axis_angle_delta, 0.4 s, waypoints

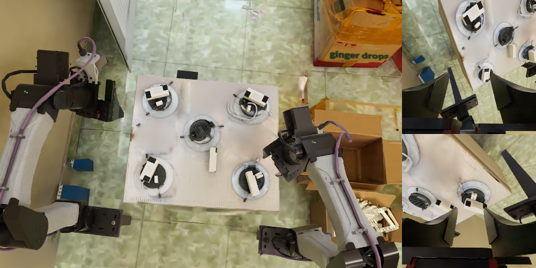R 208 -214 113, 11 4 -99, -75 -65 -11, 55. L 293 250 187, 38 -42 -82, -24 -91 35, 85. Camera 31 -28 1037, 25 3 -97, 11 -99 0

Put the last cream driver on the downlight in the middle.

right position: 2.5 -1.7 4.1; rotation: 0.09 -0.53 0.84 21.6; gripper: 6.3
left position: -1.0 -3.4 -0.1; rotation: -0.34 0.52 0.78 0.4; gripper: 8.5
